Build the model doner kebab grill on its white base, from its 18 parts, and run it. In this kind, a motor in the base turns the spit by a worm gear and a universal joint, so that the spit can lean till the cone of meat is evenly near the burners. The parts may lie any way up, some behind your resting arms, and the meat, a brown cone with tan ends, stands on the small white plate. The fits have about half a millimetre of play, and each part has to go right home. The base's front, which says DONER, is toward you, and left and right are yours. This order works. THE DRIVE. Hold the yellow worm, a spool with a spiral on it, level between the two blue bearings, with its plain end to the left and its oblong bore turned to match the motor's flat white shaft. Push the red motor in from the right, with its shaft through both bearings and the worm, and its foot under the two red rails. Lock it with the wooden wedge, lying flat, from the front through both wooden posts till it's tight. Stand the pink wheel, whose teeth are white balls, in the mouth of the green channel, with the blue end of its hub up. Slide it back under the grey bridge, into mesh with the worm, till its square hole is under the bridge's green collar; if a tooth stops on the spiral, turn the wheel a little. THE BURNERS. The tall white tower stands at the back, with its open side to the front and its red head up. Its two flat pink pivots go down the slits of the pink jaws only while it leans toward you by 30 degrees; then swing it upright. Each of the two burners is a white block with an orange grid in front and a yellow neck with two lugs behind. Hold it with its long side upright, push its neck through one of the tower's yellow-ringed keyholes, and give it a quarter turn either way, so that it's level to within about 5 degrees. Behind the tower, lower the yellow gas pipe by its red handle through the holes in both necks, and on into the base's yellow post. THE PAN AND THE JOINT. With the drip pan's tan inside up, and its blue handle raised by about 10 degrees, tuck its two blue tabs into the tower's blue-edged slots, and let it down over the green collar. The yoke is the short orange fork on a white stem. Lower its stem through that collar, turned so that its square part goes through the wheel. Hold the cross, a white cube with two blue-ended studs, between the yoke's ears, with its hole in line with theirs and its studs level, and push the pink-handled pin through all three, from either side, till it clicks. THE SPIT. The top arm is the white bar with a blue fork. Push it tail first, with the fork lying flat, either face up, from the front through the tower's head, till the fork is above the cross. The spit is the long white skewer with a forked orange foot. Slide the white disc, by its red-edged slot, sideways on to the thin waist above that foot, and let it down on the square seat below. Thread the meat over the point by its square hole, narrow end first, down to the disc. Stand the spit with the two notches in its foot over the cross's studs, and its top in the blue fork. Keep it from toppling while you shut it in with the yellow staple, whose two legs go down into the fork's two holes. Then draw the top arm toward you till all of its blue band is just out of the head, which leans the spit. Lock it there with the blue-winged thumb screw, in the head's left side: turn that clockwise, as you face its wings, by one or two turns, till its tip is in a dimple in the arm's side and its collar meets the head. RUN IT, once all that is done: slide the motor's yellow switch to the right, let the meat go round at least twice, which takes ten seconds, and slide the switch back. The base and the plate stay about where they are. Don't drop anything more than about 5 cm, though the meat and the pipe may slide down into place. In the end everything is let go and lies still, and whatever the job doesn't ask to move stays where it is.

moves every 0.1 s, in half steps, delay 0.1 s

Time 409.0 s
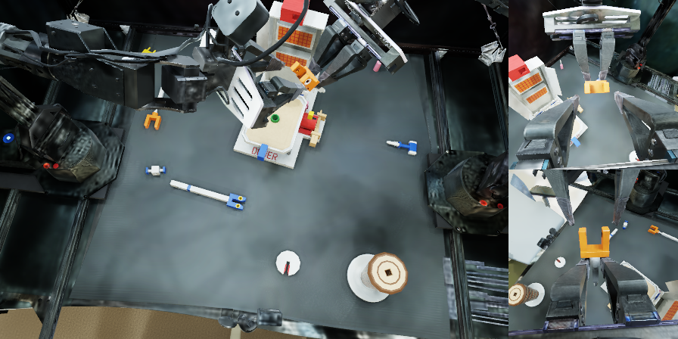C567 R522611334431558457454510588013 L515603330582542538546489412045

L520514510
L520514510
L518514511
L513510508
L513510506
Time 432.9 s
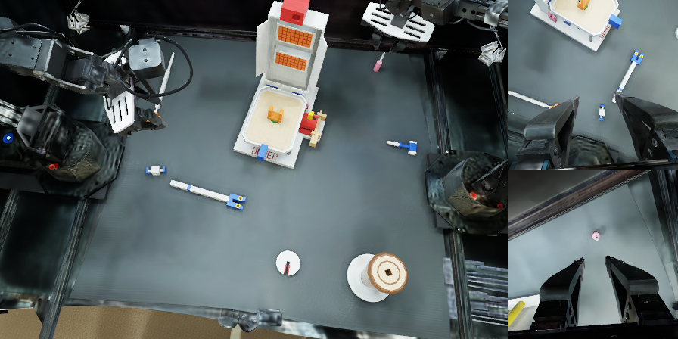C567 R582674405513597523589499455027 L457647340552584513525500403045

R513504506
R509500503
R509496501
R506492500
R506492500
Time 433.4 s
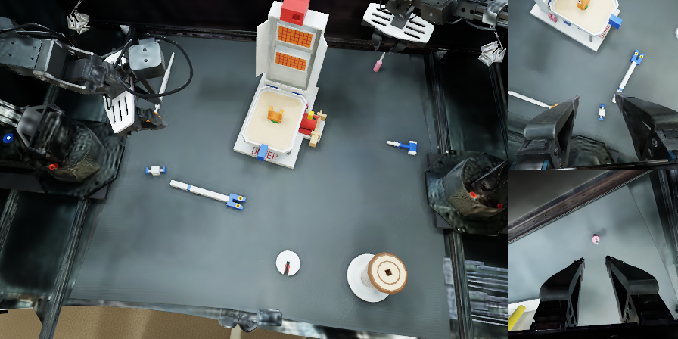C567 R583676406513597522589499454027 L457647340552584513525500403045

R508492499
R507492502
R504490501
R502490499
R500490500
R501494502
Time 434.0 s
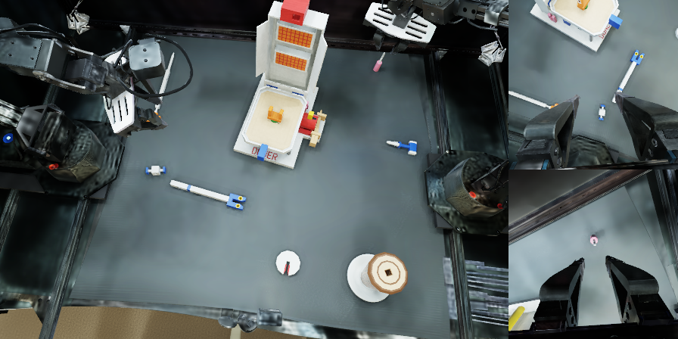C567 R584675406513597522588499453027 L457647340552584513525500403045

hold
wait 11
R504520505
R505538509
R506548511
R506540506
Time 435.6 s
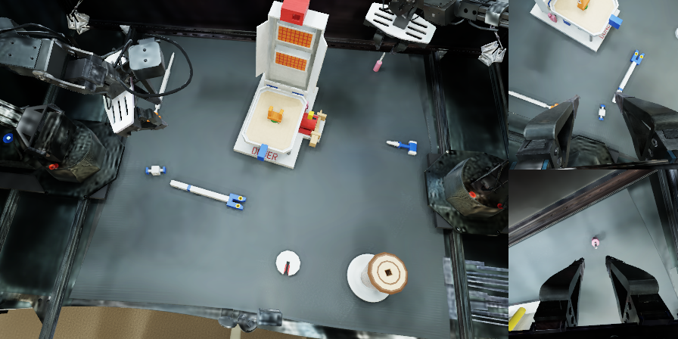C567 R584677407511596524589501454027 L457647340552584513525500403045

R506536504
R506538504
R506534504
R503530503
R505528503
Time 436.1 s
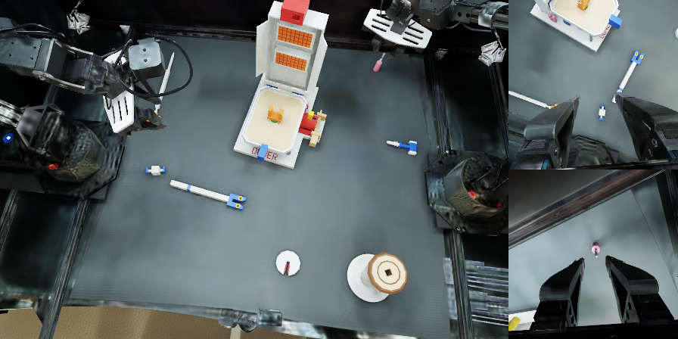C567 R585682408511596524589501454027 L457647340552584513525500403045

R504528501
R505528503
R504524501
R504524499
R504526501
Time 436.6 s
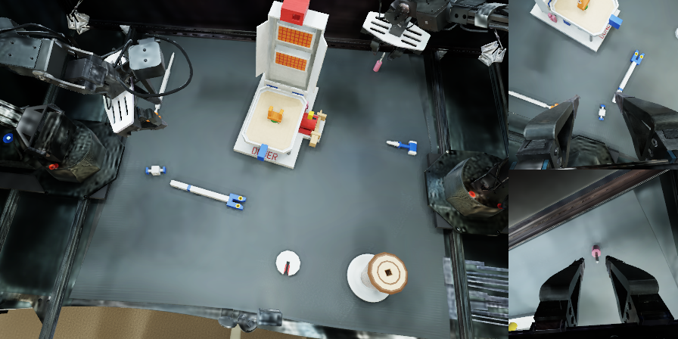C567 R585685409511596524589501454027 L457647340552584513525500403045

R504524501
R504520499
R503518497
R503516497
R503516497
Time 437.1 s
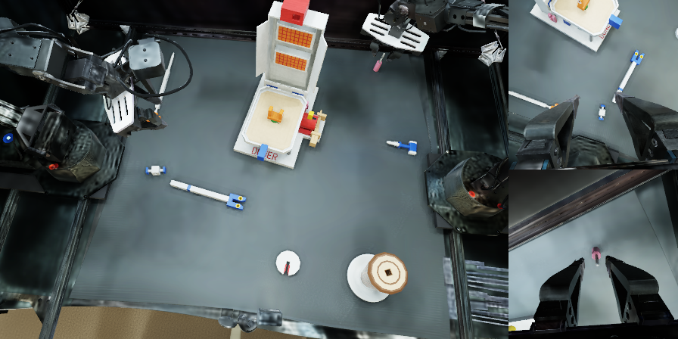C567 R586686409511596524589501454027 L457647340552584513525500403045

R502508499
R500506500
hold
hold
hold
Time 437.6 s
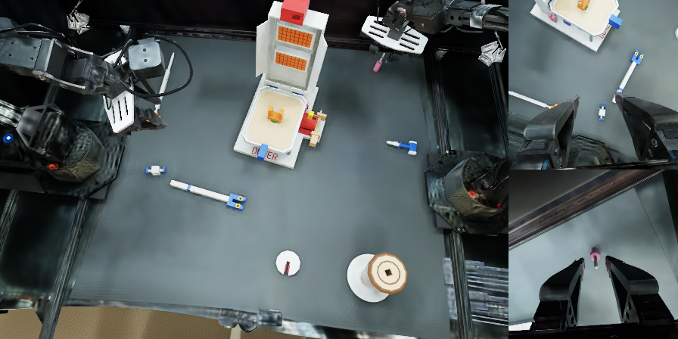C567 R586688409512597523588500453027 L457647340552584513525500403045

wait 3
R500500500500500500472
R498498501502500499472
R500498500502500499486
hold
hold
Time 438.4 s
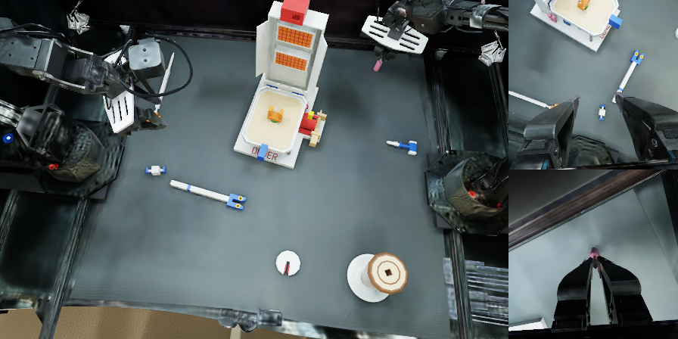C567 R586688409513596523588499453004 L457647340552584513525500403045

hold
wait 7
R489472504503498501497 L497508497493494504480
R481444506504496505497 L494514494490490508480
R468418513509492508497 L491518492486488509489
R469428515509492508497 L495512497489490506500
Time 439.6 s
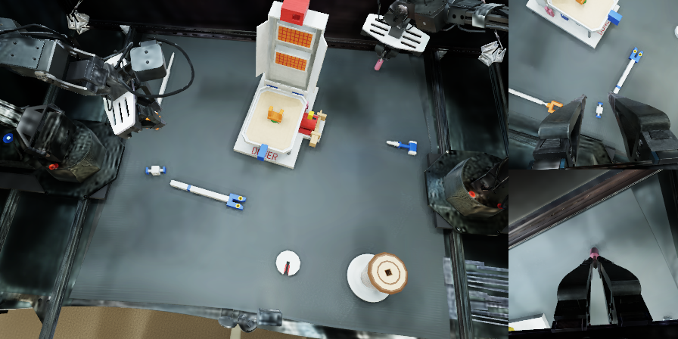C567 R586684409512597523588500453004 L456649339549586511527497404027

R456434519512490511497 L493516498488486508500
R441438524515488514497 L492518494484482510500
R430430530520484516497 L489522493481482513500
R427426527521484518497 L489522491479480513500
R426424525519482519497 L488522489479478513500
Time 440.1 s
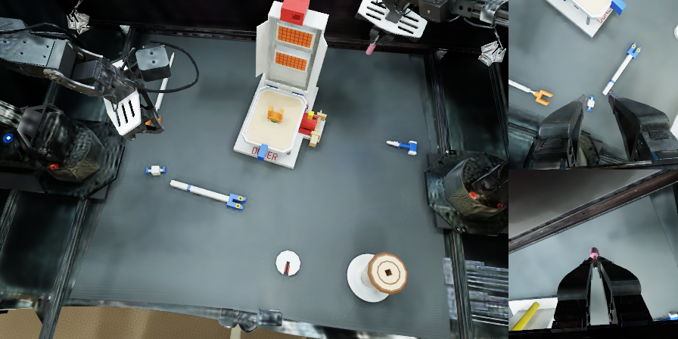C567 R576673412503595531591510460004 L454652337543590506537488408026

R430424523519484519497 L490518489480480511500
R429424520519484519497 L490518489481480513500
R428420518519484519497 L490518489479480513500
R429424513518484517497 L491516486479480513500
R430418513519484519497 L491516486479478513500
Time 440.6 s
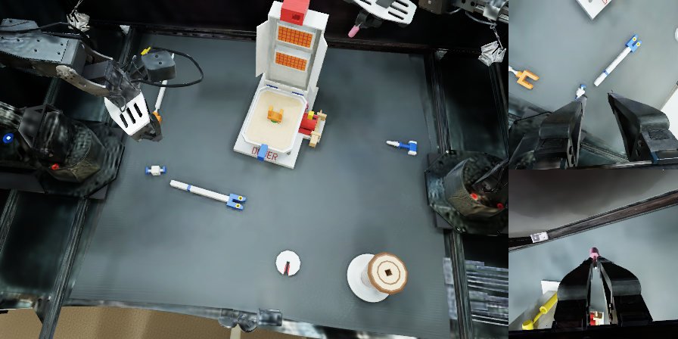C567 R563662415489591540593524472004 L452656334534594497551479416026

R431416508519484519497 L490512484479478511500
R433416508519484519497 L491512486480480511500
R432414504519484519497 L493512485481480513500
R434410503519484519497 L493510485479478513500
R435410501519484519497 L493508485479480511500
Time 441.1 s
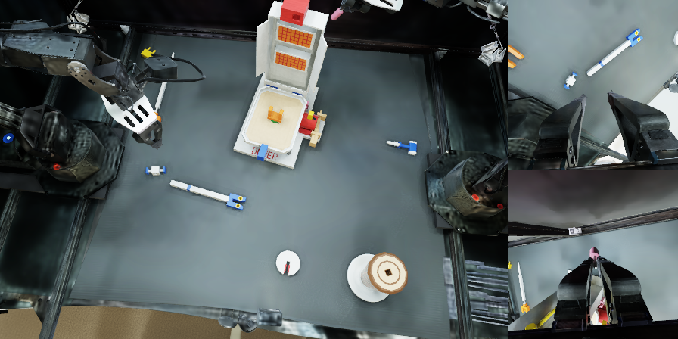C567 R551650415475585547592536484004 L451659330526596487564473429026

R439410495519484519497 L497504486479480511500
R441404494519484519497 L497506484479480511500
R441402492521484518497 L497504484479480511500
R456422494516488516497 L499500490485484507500
R457422491516488516497 L499500490485484507500
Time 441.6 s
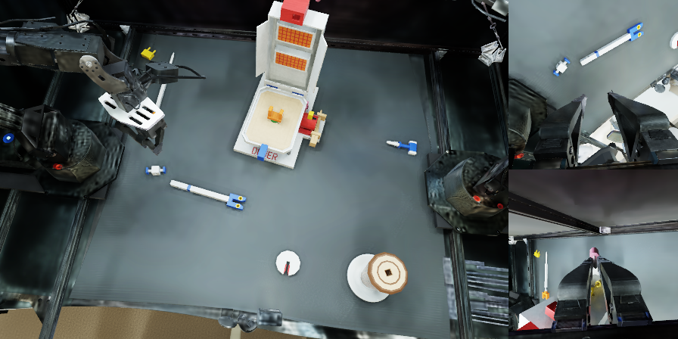C567 R540636414462576552588547497004 L450660327521595476576469442026

R454412488518486517497 L500500487484484510500
R448400484521484518497 L499500485480480511500
R460420486515488514497 L501500489485486507500
R459422480515486514497 L503498491485486507500
R458416474516484516497 L502498487482484510500
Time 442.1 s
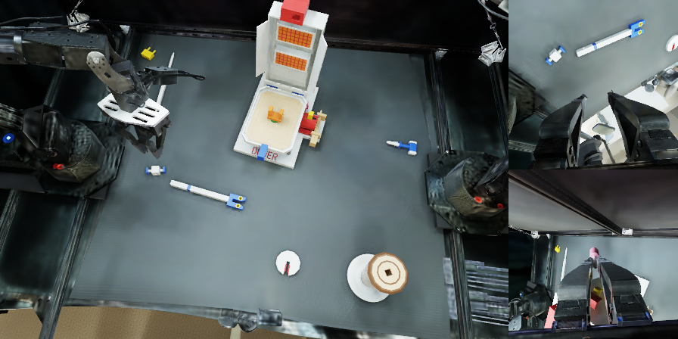C567 R532625411451569554584554507004 L450661324518593468583468454026

R449402468519482519497 L504496486479480511500
R462422475514486516497 L503496491485484507500
R461436465513484515497 L504494492485484507500
R456442451513480515497 L504494488482482508500
R445436436514476516497 L506494487478480510500
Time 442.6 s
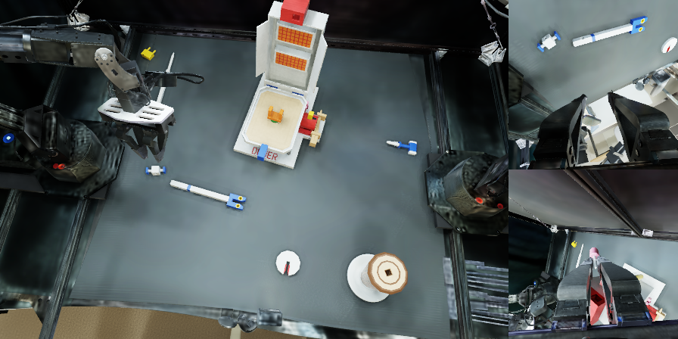C567 R524615405441560553578559520004 L451660322516590459589469467026

R461454452510482511497 L506494492485486505500
R466474450507482508497 L503494491485486507500
R466482442506480506497 L507490489482482508500
R459484427507476508497 L508490487479480511500
R466484444504482507497 L506492492484486508500
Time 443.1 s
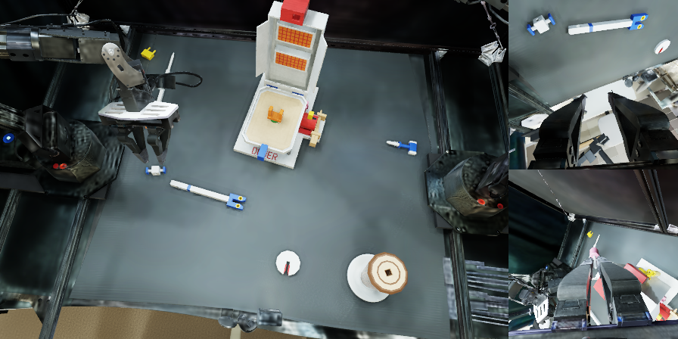C567 R516610394430554547571562533004 L452659320516585450594471481026

R470486441504482507497 L506490492484486508500
R471490438504480507497 L509488491481482506500
R466488425505478509497 L511486490478480510500
R465492415504476507497 L514484491476478510500
R469494413506476506497 L514482491474478511500
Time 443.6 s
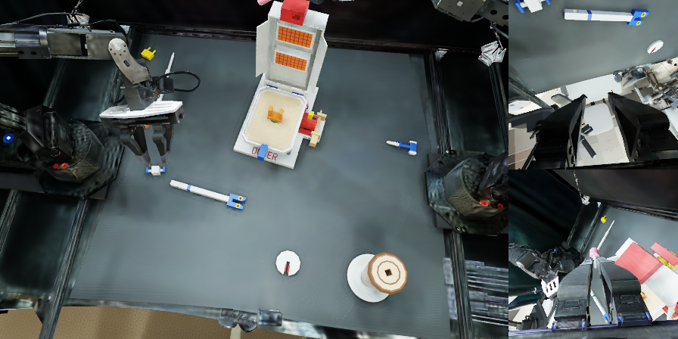C567 R509611380423552537563564543004 L454658318517579441597476496026

R474492422504478507497 L515482493475480508500
R476492424505480509497 L519478494473478509500
R478494421505478509497 L521476495470474512500
R484492440504484507497 L518480496475480508500
R489488468502490506497 L519478500475478508500
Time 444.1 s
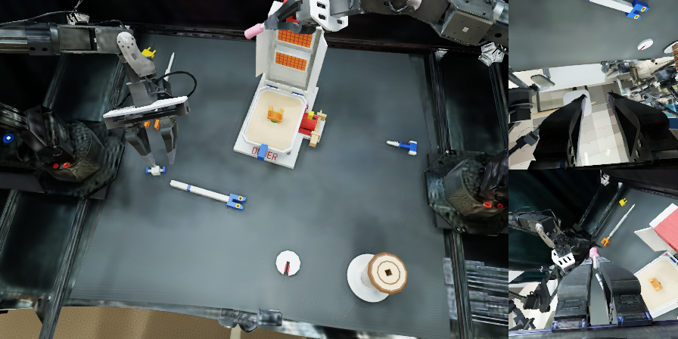C567 R504613363416548525554565554004 L458654316522569431598484515026

R494486489502496506497 L523474499470476510500
R497488497 L528468503463472510500
R498486501 L532466506463470510500
R498486501 L534464512463470510500
R501484502 L534462512461472509500
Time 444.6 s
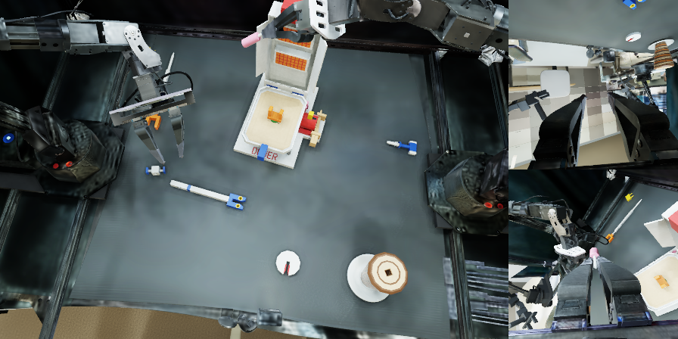C567 R504613360415548523552566555004 L463649317530555422594497534026

R500488500 L534462518461472509500
R498492501 L535460522461472509500
R498494501 L535456528460472507500
R498496501 L535456530461472504500
R498496501 L535456537460472505500
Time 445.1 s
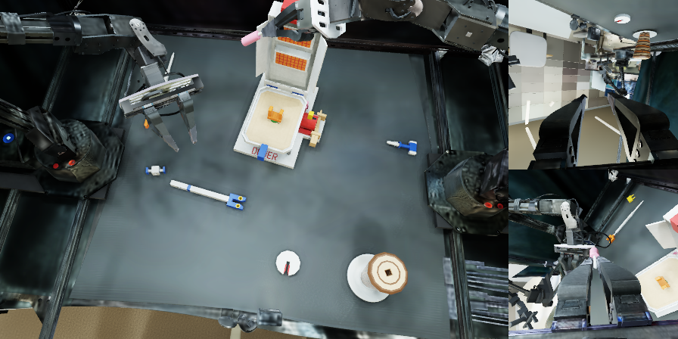C567 R504612360415547523551566556004 L471643322543536417585515551026

R498496501 L535456541459472503500
R500494500 L533454548461472503500
R498494501 L530454551460472501500
R500496500 L529456556460472501500
L527456561460472499500
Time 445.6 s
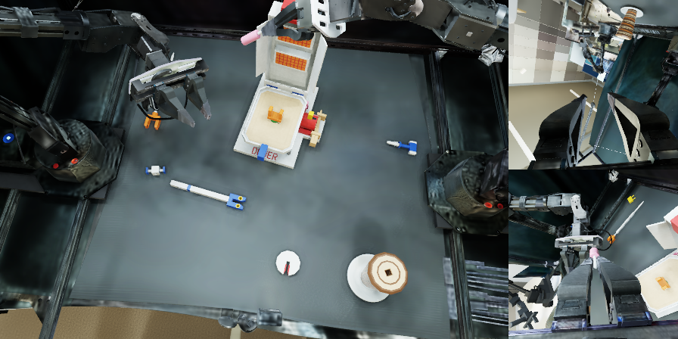C567 R503611360414546523550566556004 L478635331559515421573533560026

L524456566459472497500
L522456571459472497500
L517458575459472497500
L514458580458472495500
L513458582460472492500
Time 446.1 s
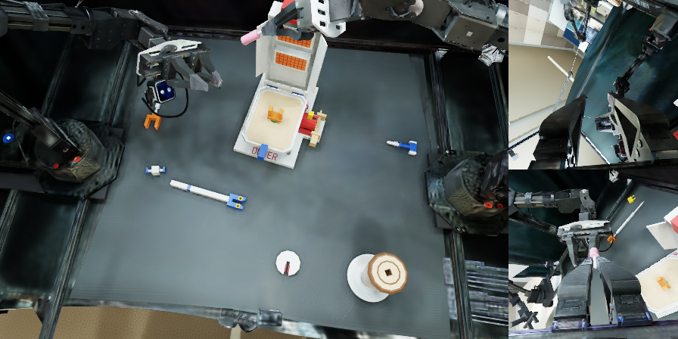C567 R503611360414546523550566556004 L484628345574494433560550562026

L510462581461472492500
L504470556473480494500
L500474551477484493500
L498476549478486492500
L496476550478486492500
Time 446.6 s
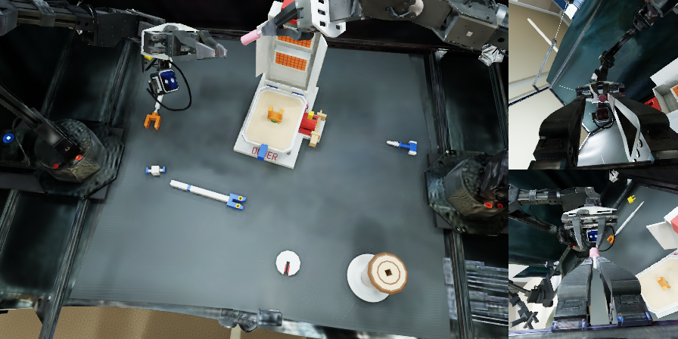C567 R503611360414546523550566556004 L486624358583479448553561559026

L496478537484488495500
L503478522490492495500
L511478509492494494500
L514478504494496496500
L515480499494498496500
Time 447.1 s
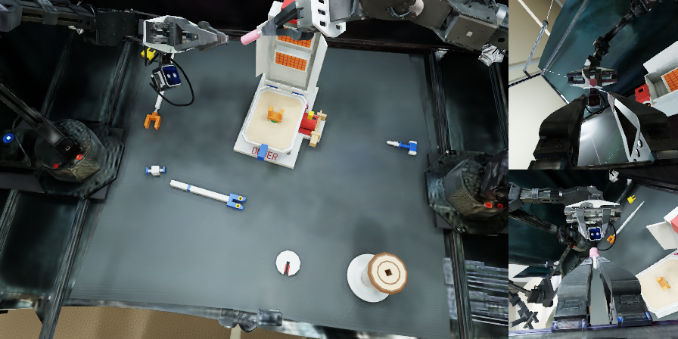C567 R503611360414546523550566556004 L487622364586474455550565557026

L512476498496498495500
L511476501496498495500
L513476500496498495500
L511474501498498494500
L508476499
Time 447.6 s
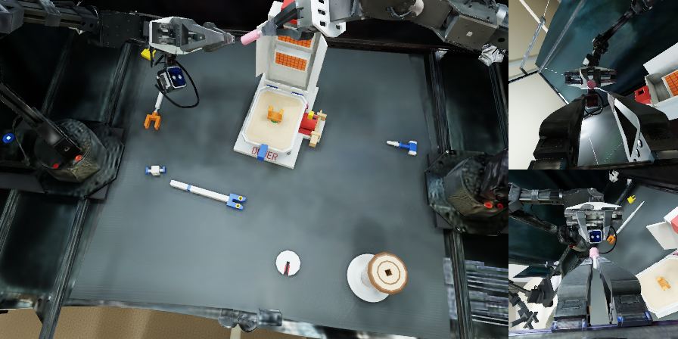C567 R503611360414546523550566556004 L490621363586473457549566556026

L504478501
L501480502
L499480503
L499480503
L498480501
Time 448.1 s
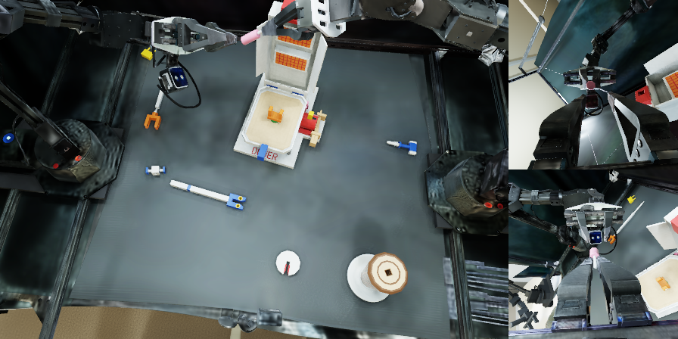C567 R503611360414546523550566556004 L491621363586473458549567557026

L498482501
L497486499
L499490498
L499496498
hold
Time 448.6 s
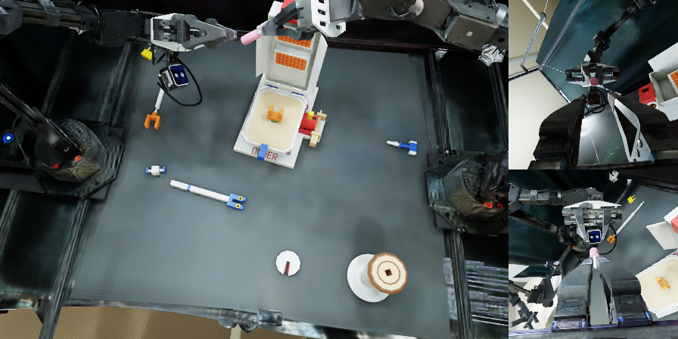C567 R503611360414546523550566556004 L491619364586471458550566556026

hold
hold
L515494493
L527490487
L532488483
L523494488
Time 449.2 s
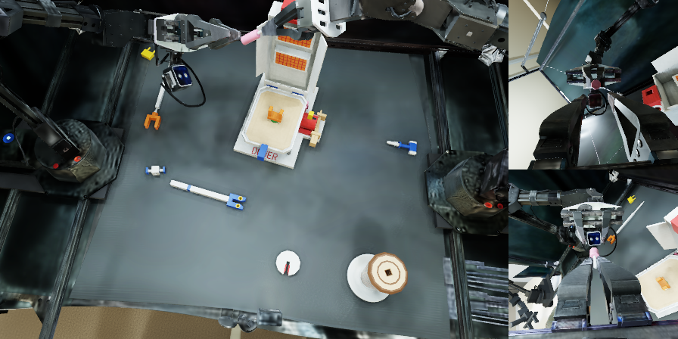C567 R503611360414546523550566556004 L493617362586470458550566556026

L521496493
L518496496
L520496496
L518498496
L518498496
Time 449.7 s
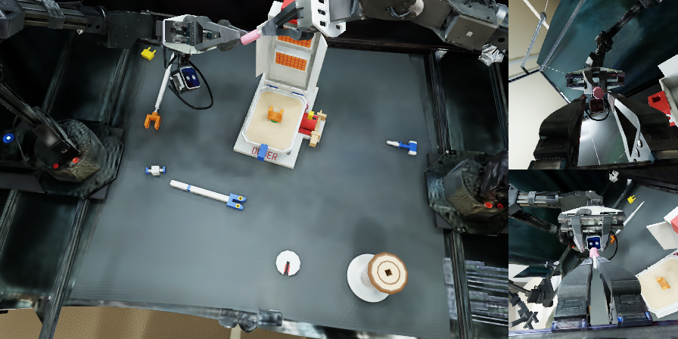C567 R503611360414546523550566556004 L497615359585470457551565556026

L513502500
L513502500
L513504500
L513506500
L507506502
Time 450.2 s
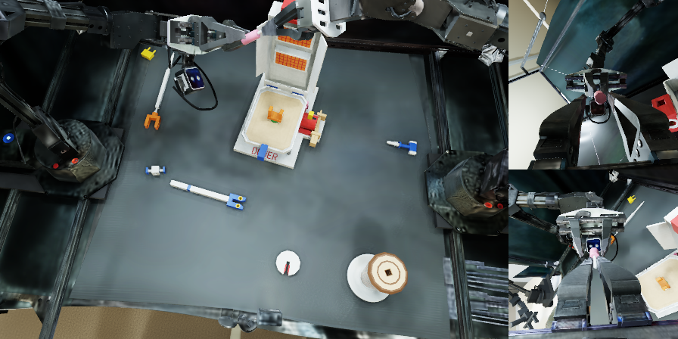C567 R503611360414546523550566556004 L500614358585470457551565556026

L506506504
L506506504
L503506503
L504506505
L503504503
L503504501
hold
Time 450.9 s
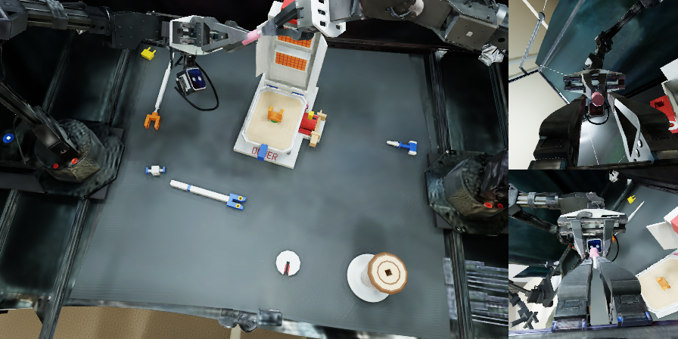C567 R503611360414546523550566556004 L500615358586471458550566556026

hold
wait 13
L500500500498500501473
L500500500500500500473
L499500503500500500487
L499500503500500500487
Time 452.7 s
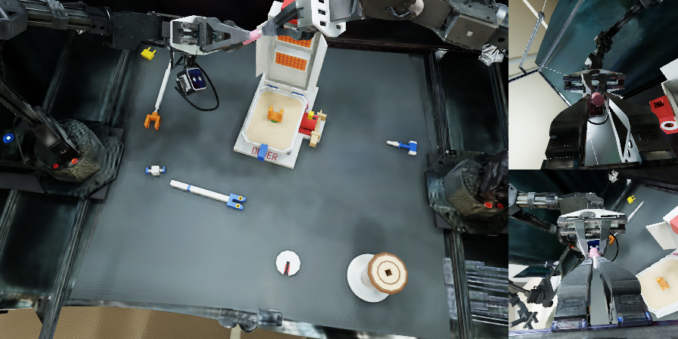C567 R504611360414546523551566556004 L500615359586470458550566556013

L500502500498500501488
hold
hold
hold
hold
hold
hold
hold
hold
R498500501500500500514
R500500500500500500513
R500500500500500500510
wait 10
R515494501499502498500
R532490502
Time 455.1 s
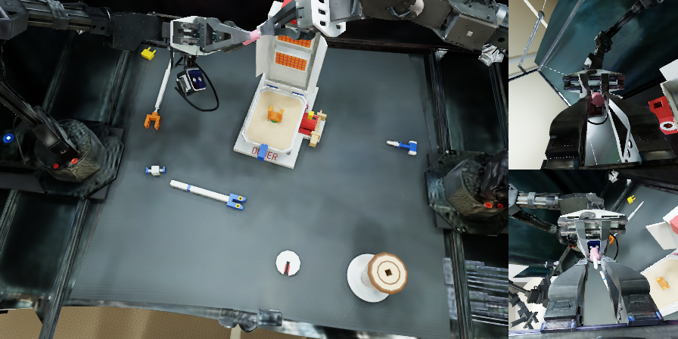C567 R504611360414546523551566556016 L500615359586470458550566556013

R530492501
R530498501
R527500499
R528500497
R519504500
